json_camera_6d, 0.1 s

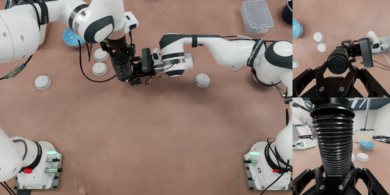R -124 -127 1074, -96 11 25, -1 -93 37, 84. L -116 -180 940, 1 37 93, 97 23 -10, 77. Camera 1034, -1 -36 -93
{"right": {"position": [-0.124, -0.127, 1.074], "rotation": [-0.272, -0.352, -0.895, -0.009, -0.930, 0.369], "gripper": 0.084}, "left": {"position": [-0.116, -0.180, 0.940], "rotation": [0.247, -0.901, 0.356, 0.969, 0.227, -0.096], "gripper": 0.077}}

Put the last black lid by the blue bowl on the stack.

{"right": {"position": [-0.124, -0.127, 1.074], "rotation": [-0.273, -0.353, -0.895, -0.009, -0.929, 0.369], "gripper": 0.073}, "left": {"position": [-0.117, -0.178, 0.942], "rotation": [0.246, -0.904, 0.349, 0.969, 0.225, -0.101], "gripper": 0.042}}
